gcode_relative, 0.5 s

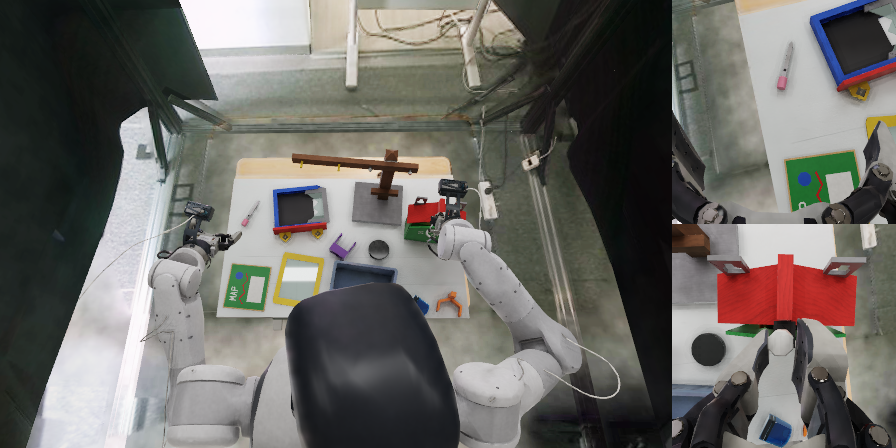R 473 -278 239, 63 -9 -77, -14 -99 0, 17. L 455 358 211, 79 -18 -59, -23 -97 -1, 126. Camera 29 17 1239, 39 1 -92, 0 -100 -1

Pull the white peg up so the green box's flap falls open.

T1 G91 G1 X0.8 Y0.0 Z1.2 A0.0 B-0.1 C0.0 S0.0
